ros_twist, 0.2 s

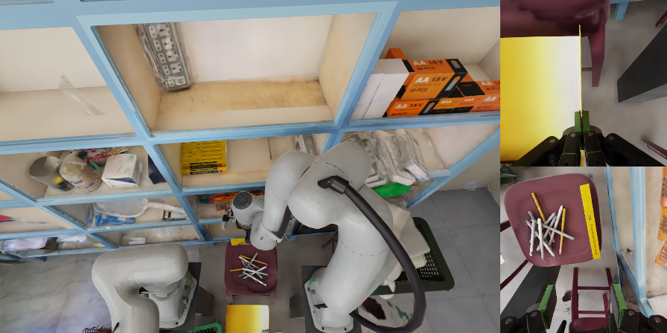R 223 -1 -150, -1 -9 -100, 100 -10 0, 67. L -167 -84 -410, 58 4 -81, 3 -100 -2, 3. Camera -128 -15 984, 53 3 -85, 3 -100 -1

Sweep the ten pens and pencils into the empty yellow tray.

right_twist: {linear: {x: -0.004, y: 0.012, z: -0.094}, angular: {x: -0.02, y: 0.01, z: 0.15}}
right_gripper: {position: 0.068}
left_twist: {linear: {x: -0.001, y: 0.001, z: 0.005}, angular: {x: -0.01, y: -0.02, z: 0.02}}
left_gripper: {position: 0.000}
